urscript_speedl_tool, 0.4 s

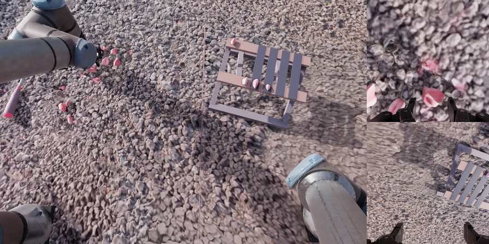R 523 346 332, -4 88 47, -100 -1 -5, 87. L -366 746 518, 0 100 0, -95 0 -32, 49. Camera 764, 1 94 34, 100 -1 0

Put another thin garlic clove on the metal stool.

speedl(in_tool([0.000, 0.000, 0.000, 0.00, 0.00, 0.00]), a=5) # right
rq_move(0) # right
speedl(in_tool([0.000, 0.003, -0.050, -0.01, 0.00, 0.00]), a=5) # left
rq_move(112) # left
